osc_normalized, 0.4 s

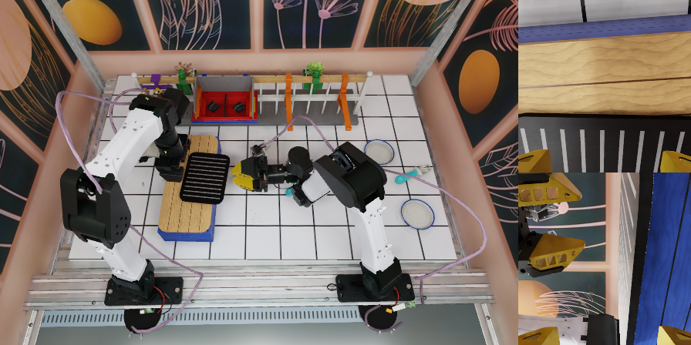R 292 61 99, -5 100 1, 1 1 -100, 48. L 301 217 141, 0 0 -100, 99 -11 0, 49. Camera -164 1 945, 48 0 -88, -1 -100 0

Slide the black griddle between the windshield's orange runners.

[-0.013, 0.104, -0.024, 0.006, -0.003, 0.006, -0.04, 0.000, 0.000, 0.000, 0.000, 0.000, 0.000, -0.07]
